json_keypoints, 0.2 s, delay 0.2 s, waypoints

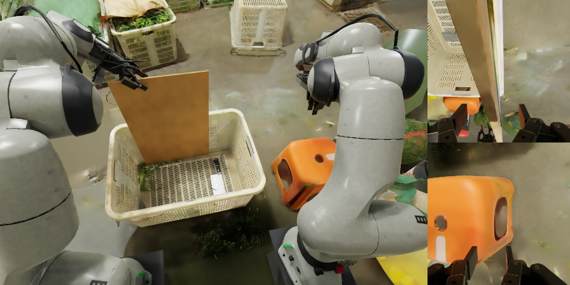R 573 -579 395, -31 1 -95, 95 -2 -31, 40. L 686 180 586, -2 -65 -76, 100 1 -3, 70. Camera -48 19 1205, 54 -9 -84, -17 -99 0
{"right": {"points": [610.5, -579.7, 509.1, 544.7, -578.3, 404.3, 602.1, -579.3, 385.6]}, "left": {"points": [687.4, 258.0, 677.8, 730.4, 180.7, 585.2, 640.7, 179.7, 587.8]}}

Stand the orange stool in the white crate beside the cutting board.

{"right": {"points": [609.8, -579.0, 493.6, 543.8, -578.2, 389.0, 600.8, -579.3, 370.3]}, "left": {"points": [635.0, 319.0, 736.4, 691.2, 241.6, 646.1, 583.6, 239.9, 644.8]}}
